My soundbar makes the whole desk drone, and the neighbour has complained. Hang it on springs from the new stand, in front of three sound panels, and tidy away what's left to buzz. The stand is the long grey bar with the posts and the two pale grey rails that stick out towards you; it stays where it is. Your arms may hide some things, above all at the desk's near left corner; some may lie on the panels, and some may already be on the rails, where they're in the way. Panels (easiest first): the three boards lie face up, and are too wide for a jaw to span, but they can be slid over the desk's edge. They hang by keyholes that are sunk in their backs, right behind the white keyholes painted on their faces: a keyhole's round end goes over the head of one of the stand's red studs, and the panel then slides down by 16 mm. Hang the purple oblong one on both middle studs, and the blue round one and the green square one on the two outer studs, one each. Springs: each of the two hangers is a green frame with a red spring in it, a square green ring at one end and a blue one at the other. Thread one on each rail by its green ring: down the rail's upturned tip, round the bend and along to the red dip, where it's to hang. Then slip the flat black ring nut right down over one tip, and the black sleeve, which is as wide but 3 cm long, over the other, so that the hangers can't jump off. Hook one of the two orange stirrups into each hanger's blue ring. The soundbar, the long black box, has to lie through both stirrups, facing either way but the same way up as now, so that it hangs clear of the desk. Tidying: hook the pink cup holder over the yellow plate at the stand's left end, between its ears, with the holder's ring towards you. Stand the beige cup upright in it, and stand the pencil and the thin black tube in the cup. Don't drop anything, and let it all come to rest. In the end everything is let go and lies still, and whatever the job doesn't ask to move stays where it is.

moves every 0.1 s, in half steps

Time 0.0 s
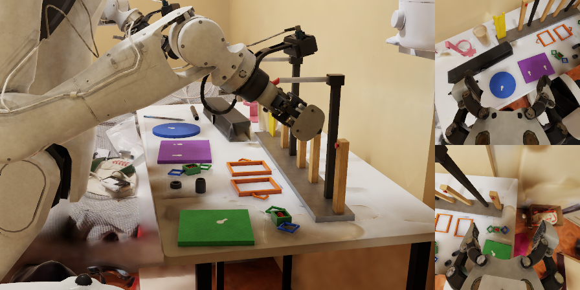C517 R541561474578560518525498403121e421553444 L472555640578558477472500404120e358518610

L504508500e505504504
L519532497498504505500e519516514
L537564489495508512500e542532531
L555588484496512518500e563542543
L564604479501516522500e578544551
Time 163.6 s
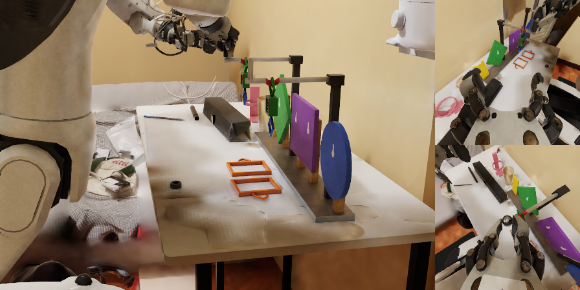C517 R507539576533558574591501459022e494497451 L490544628568523430429498430099e393475652

R500502500500500500516
R502500499500500500514
R502500499
R501498502
R500498500
R500498500
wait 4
R490476478
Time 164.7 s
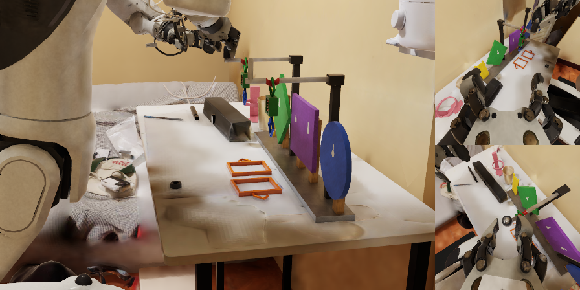C517 R506539575533558574591501459036e493497450 L490544628568523430429498430099e393475652

R479454454
R474474444497500499500
R468508442494500501500
R468526449493498504500
R471540459491498505511
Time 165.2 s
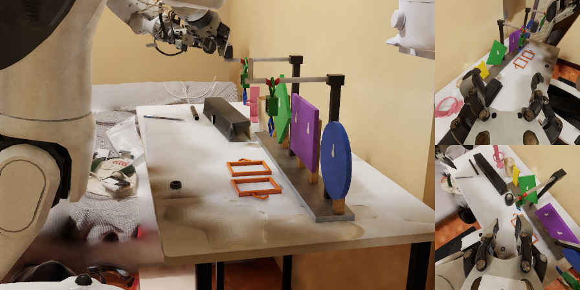C517 R500538563532562572591501459038e491494440 L490544628568523430429498430099e393475652

R474556464489500504511
R472566465489500504508
R480546477493500504500
R480544477493500504500
R477552471491500505500
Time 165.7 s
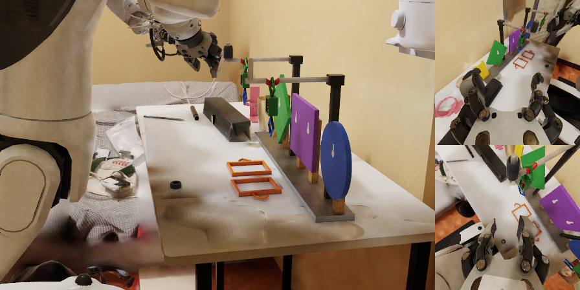C517 R495550556530568567591500459047e490497437 L490544628568523430429498430099e393475652

R472566465489500506500
R480546477493500504500
R479546478493500504500
R477552471490500503500
R471566464489500506500
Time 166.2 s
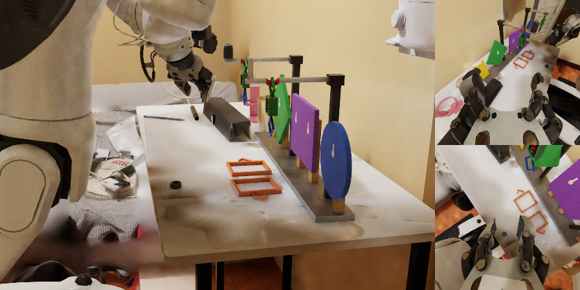C517 R489564549528574561591500459047e488500435 L490544628568523430429498430099e393475652

R479544475493500504500
R479546475493500504500
R476554472491498505500
R470566466489500506500
R483544477493500504500
